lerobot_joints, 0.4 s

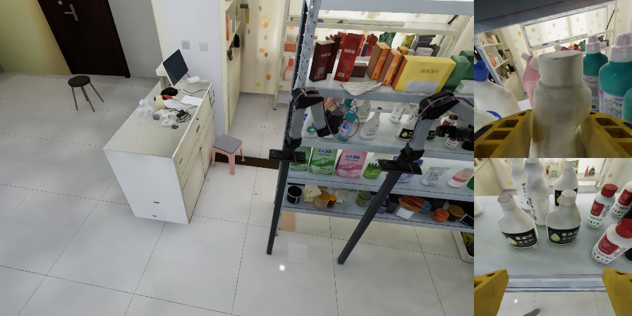R joints -92 81 55 -68 -60 -94, 136 -530 178, 86 0 -50, 0 -100 0, 94. L joints -73 89 21 68 -64 10, 233 61 182, 99 -15 0, -14 -97 -19, 45. Camera -1119 448 1031, 72 10 -69, 14 -99 0
{"right_j1.pos": -91.6, "right_j2.pos": 80.6, "right_j3.pos": 55.4, "right_j4.pos": -68.0, "right_j5.pos": -59.9, "right_j6.pos": -93.5, "right_grip.pos": 100, "left_j1.pos": -72.5, "left_j2.pos": 88.8, "left_j3.pos": 20.5, "left_j4.pos": 68.1, "left_j5.pos": -64.3, "left_j6.pos": 10.4, "left_grip.pos": 48}

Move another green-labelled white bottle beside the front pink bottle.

{"right_j1.pos": -91.6, "right_j2.pos": 80.6, "right_j3.pos": 55.4, "right_j4.pos": -68.0, "right_j5.pos": -59.9, "right_j6.pos": -93.5, "right_grip.pos": 99, "left_j1.pos": -66.7, "left_j2.pos": 94.0, "left_j3.pos": 21.1, "left_j4.pos": 74.1, "left_j5.pos": -58.4, "left_j6.pos": 11.3, "left_grip.pos": 31}
